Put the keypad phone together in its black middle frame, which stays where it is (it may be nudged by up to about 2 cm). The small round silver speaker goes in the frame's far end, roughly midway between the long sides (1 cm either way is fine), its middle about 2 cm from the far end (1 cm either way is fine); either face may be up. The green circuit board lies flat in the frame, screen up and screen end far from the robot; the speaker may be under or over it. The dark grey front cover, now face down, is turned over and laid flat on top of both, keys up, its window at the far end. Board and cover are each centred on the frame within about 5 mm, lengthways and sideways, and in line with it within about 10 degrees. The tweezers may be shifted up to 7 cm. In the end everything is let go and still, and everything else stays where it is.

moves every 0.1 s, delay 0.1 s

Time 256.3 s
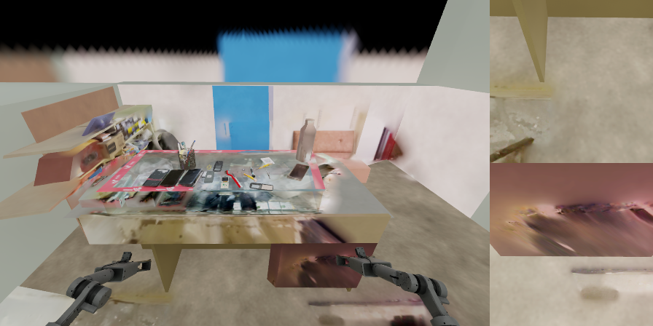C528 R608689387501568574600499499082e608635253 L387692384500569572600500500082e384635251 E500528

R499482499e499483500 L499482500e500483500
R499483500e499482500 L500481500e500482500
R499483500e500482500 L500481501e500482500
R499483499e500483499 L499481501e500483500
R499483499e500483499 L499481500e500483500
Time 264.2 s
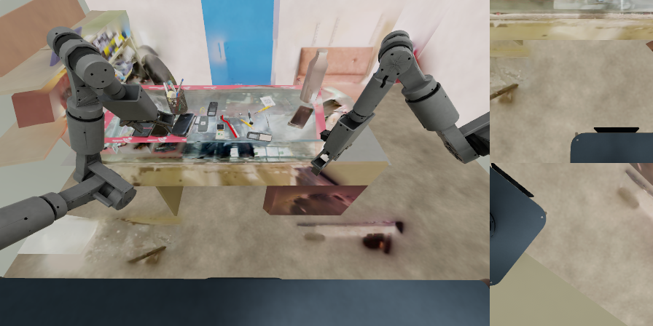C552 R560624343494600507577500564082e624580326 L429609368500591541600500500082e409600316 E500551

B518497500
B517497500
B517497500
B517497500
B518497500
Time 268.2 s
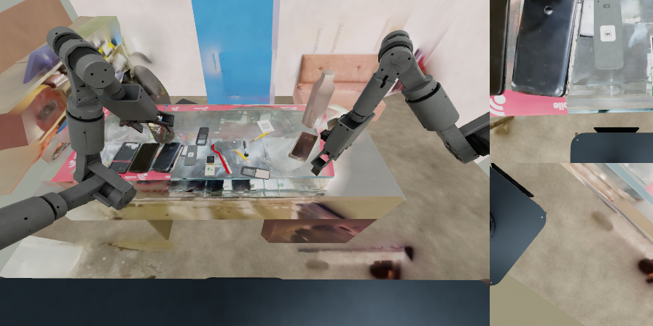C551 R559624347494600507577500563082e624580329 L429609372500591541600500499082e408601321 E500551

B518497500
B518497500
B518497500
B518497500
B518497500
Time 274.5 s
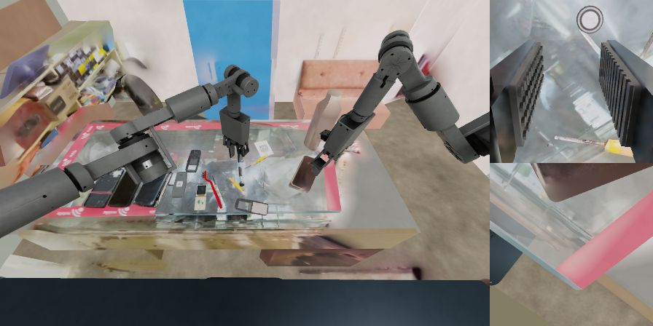C551 R563625344494600507577500564082e628581327 L495651375500600499577499436030e444575324 E500552

L506498508501517501500
L509499506501516501500
L507499504500513500500
L501497507501508501500
L501499503501503501500
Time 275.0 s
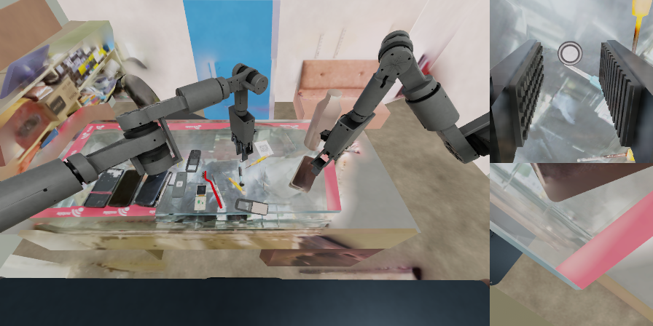C551 R563626344494600507577500564082e628581327 L500651378500600499555499416030e451566323 E500552

L499499502
hold
hold
hold
hold
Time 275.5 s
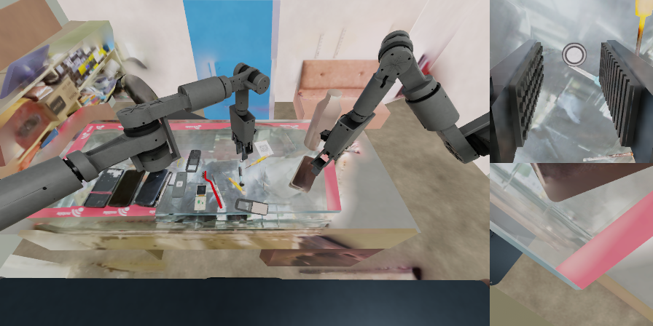C551 R563626344494600507577500564082e628581327 L500650378499600500554501416030e453564323 E500552

hold
L501502500
L501503500
L501504500
L501504501
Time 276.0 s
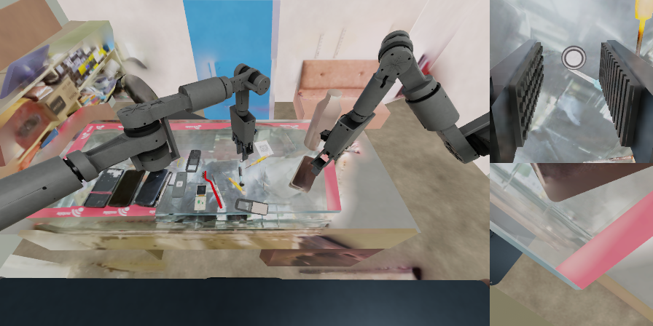C551 R563626344494600507577500564082e628582327 L500651378500600501553501415030e453564323 E500552

L500502501
R499501502 L501504501
L501504500
R500498499 L501504500
R500498500 L500504501
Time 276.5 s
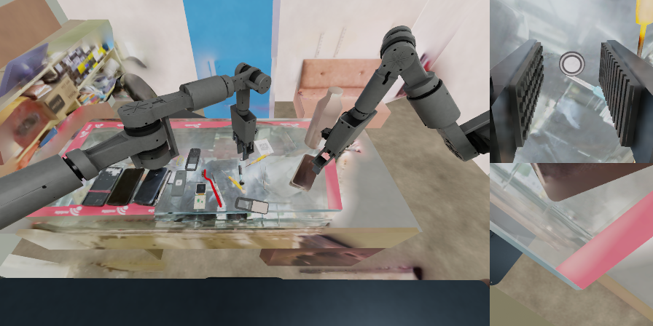C551 R563624344494600507577500564082e627581328 L501650378500600501553501415030e454563322 E500552

Re498504504 L500503501e506502498
Re498505504 L500504501e505503498
L499505503
L500504501
R500497499 L500504501
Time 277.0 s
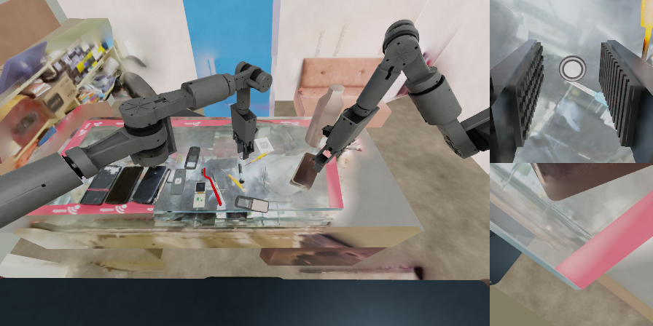C552 R562623348495600507577500563082e625581332 L499652383499600501553501415030e454563327 E500552

R500497500 L500504501
Re498505504 L500503500
L501505501
R500498499 L501504501
R500497499 L500504500
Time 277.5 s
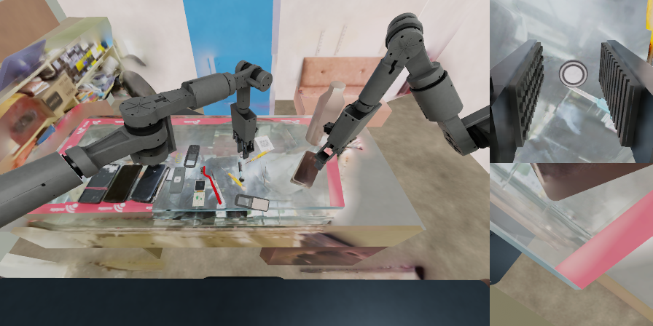C551 R562620343495600506577500564082e625579329 L499651378499600501553501415030e454562321 E500552

R500497500 L500504500
L500504501
L500500500
L500500500
hold
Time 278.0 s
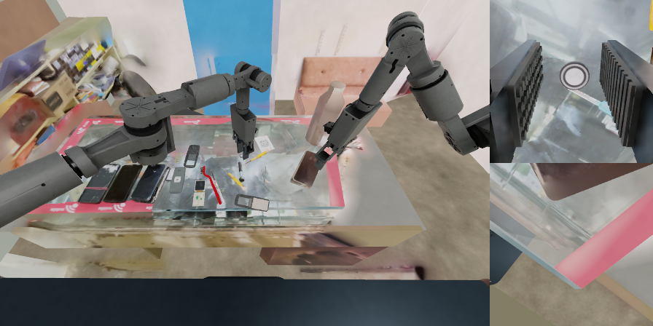C551 R562620343495600507577500564082e625579329 L499651378500600500553501415031e454562321 E500552

L500500501
L500499500
hold
L501500501500500500482
L501500500500500500482
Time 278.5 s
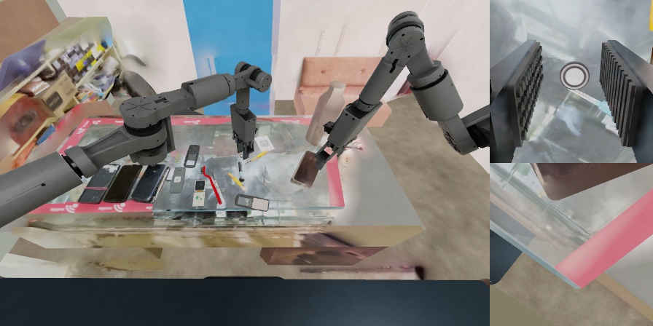C551 R562620343495600507577500564082e625579329 L499651378500600500553500415028e454562321 E500552

L500500501500500500488
hold
hold
hold
hold
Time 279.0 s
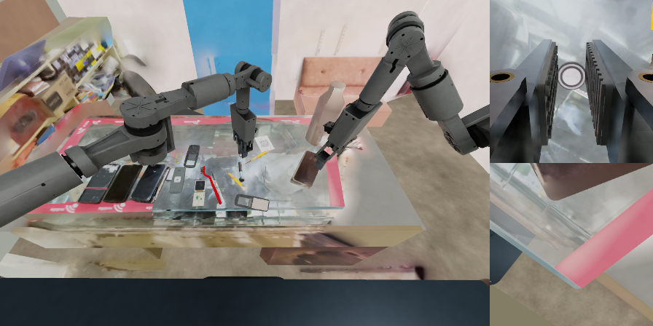C551 R562620343495600507577500564082e625579329 L499651378499600501553501415015e454562321 E500552

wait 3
L501495501500500500495
L503489502500500500508
L496480502500498500500
L487472501500495500500
L473477504500488500500e434480540
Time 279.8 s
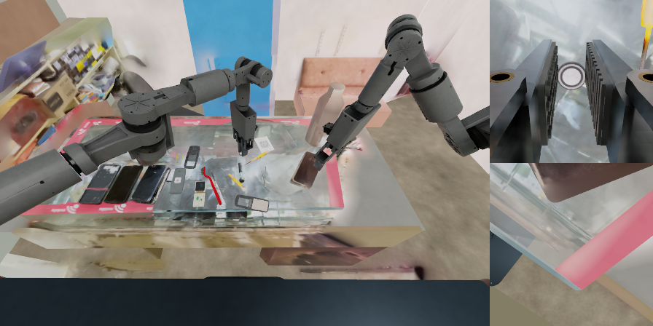C551 R562621344495600507578500563082e625579328 L499646378499600500555501417015e451560323 E500552

L459488508500483500500
R500503500 L454496510500477500500
R500503500 L452499509500473499500
L452499509500472500500
L452500509500473500500
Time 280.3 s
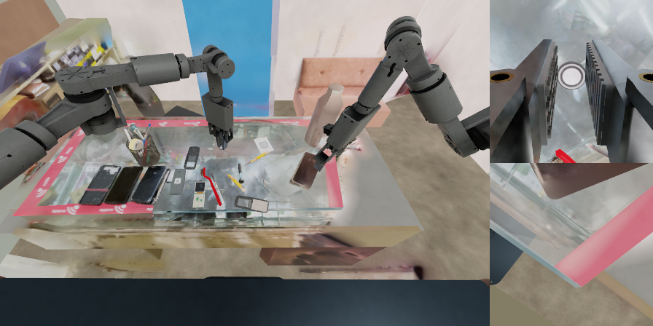C551 R562622343495600507577500563082e625580328 L477643382500600500585500447015e421556337 E500552

L454500509500474499500e457508503
L453500509499474500500e460510501
L461504507499479500500
L469507506500484500500
L479513503500491500500
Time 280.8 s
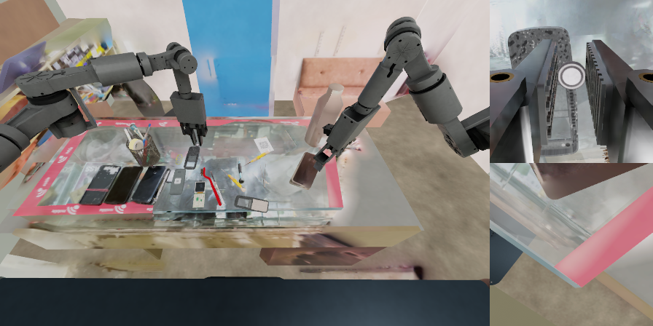C551 R562622343495600507577500563082e625580328 L454644386499600499600500490015e401559338 E500552

L489517501
L495515500
L498512499
L499506499
hold
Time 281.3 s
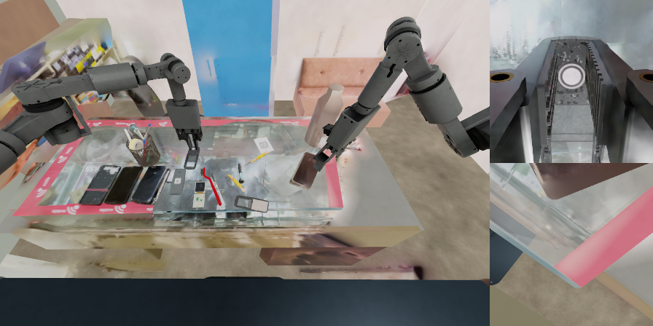C551 R562622343495600507577500563082e625580328 L449651387500600499600500495015e397563338 E500552

hold
hold
L500500500500499500515
L500500500500499500515
L500500500500500500511
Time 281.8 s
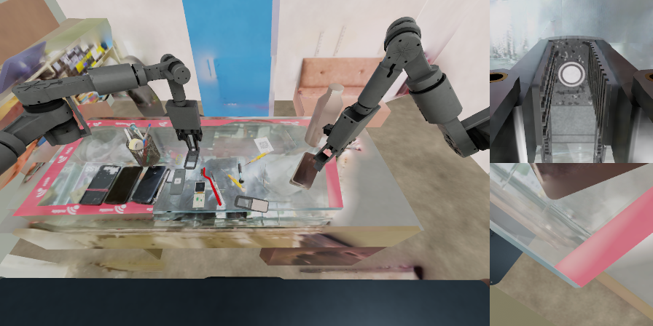C551 R562622343495600507577500563082e625580328 L449651387500600499600500496022e397563337 E500552

hold
hold
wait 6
L501491499
L501483498
L503477491500500500522
